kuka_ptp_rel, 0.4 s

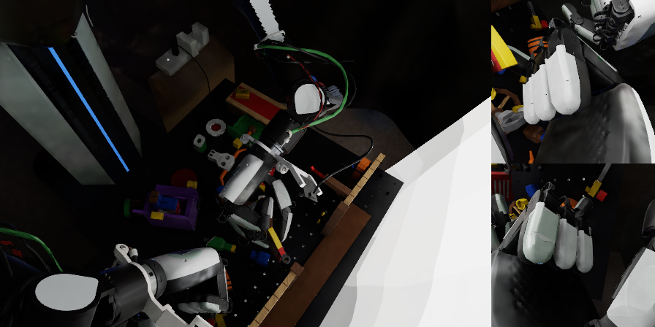R joints -2 -72 103 -141 73 -11, 558 -242 116, 17 -40 -90, 5 -91 41, 61, tips 37 114 71, 39 29 79, 24 75 5, 40 72 -8, 55 71 -20. L joints 19 -98 115 95 -64 54, 570 -58 96, 58 -25 -78, -43 -90 -2, 7, tips 19 -88 77, 18 -54 79, 14 -73 18, 31 -74 7, 48 -74 -3. Camera 628 -214 665, -28 38 -88, 80 59 0

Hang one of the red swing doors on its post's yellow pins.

R: GRIP(67.1)
L: PTP_REL {A1 0.29, A2 0.03, A3 0.17, A4 -0.32, A5 0.04, A6 0.55}
L: GRIP(0.0)
